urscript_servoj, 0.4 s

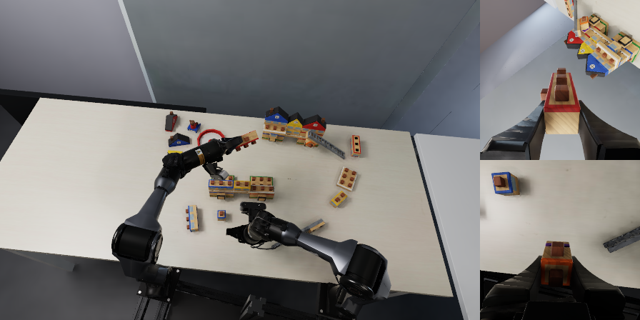R joints 71 98 -66 -1 55 64, 148 15 113, 12 9 -99, 1 -100 -9, 31. L joints -11 87 -62 79 -45 55, 403 94 296, 64 -75 -17, 35 48 -81, 31. Camera -120 43 1056, 51 3 -86, 10 -99 3
servoj([1.2461, 1.7062, -1.1474, -0.0156, 0.9512, 1.1199]) # right
rq_move(174) # right
servoj([-0.1845, 1.5201, -1.0889, 1.3709, -0.7936, 0.9619]) # left
rq_move(173) # left

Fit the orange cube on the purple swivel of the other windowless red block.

servoj([1.1612, 1.4145, -0.9736, -0.1119, 0.9203, 1.0290]) # right
rq_move(203) # right
servoj([-0.2319, 1.5305, -1.0814, 1.3640, -0.8000, 1.0064]) # left
rq_move(202) # left
